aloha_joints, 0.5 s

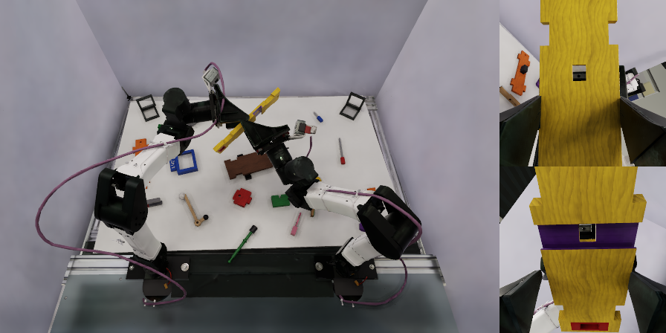R joints 46 85 42 69 12 68, 314 8 348, 76 48 43, 50 -2 -86, 93. L joints -19 97 74 37 65 -74, 338 14 356, 10 -99 10, -50 4 86, 84. Camera -184 -1 961, 51 1 -86, 0 -100 -1
[-0.329, 1.688, 1.289, 0.653, 1.136, -1.287, 0.89, 0.798, 1.490, 0.725, 1.212, 0.207, 1.182, 0.99]

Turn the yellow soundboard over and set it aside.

[-0.327, 1.692, 1.271, 0.660, 1.128, -1.308, 0.47, 0.799, 1.493, 0.704, 1.197, 0.210, 1.184, 1.00]
